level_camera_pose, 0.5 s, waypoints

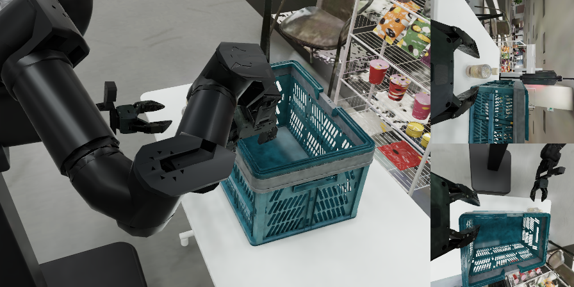R 68 674 810, -3 91 41, 94 -12 33, 58. L -146 866 1205, 93 13 35, 35 0 -94, 83. Camera 960, 0 63 77, 100 1 0
R517669453497591541594488533058 L463716551593513535535500406083

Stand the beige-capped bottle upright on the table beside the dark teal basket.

R517668453497591542594488533058 L464716552593512535535500406084
